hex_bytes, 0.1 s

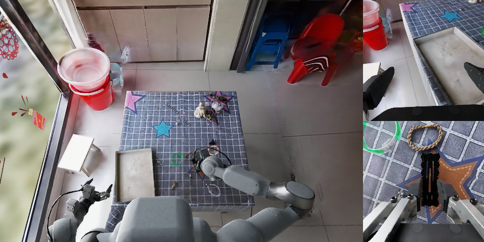R 120 1255 419, -12 95 30, 93 0 37, 26. L -369 1136 295, 23 57 79, 97 -2 -26, 100. Camera 1291, 2 87 50, 100 -2 0

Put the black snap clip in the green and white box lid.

82880A7CF7F78137F8FFF800800800800800800000
